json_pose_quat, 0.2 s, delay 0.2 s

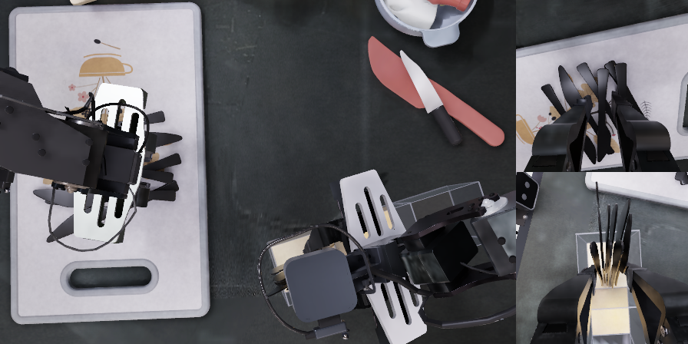R -166 -74 103, -17 51 -84, 96 30 -1, 26. L -67 116 36, 0 0 -100, -99 15 0, 20. Camera -116 -2 709, 7 -2 -100, 0 -100 2
{"right": {"position": [-0.166, -0.074, 0.103], "rotation": [0.228, -0.571, -0.772, -0.162], "gripper": 0.026}, "left": {"position": [-0.067, 0.116, 0.036], "rotation": [0.001, 0.651, -0.759, 0.002], "gripper": 0.020}}

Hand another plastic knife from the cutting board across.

{"right": {"position": [-0.159, -0.096, 0.144], "rotation": [0.234, -0.577, -0.766, -0.163], "gripper": 0.025}, "left": {"position": [-0.068, 0.116, 0.036], "rotation": [0.001, 0.651, -0.759, 0.001], "gripper": 0.019}}
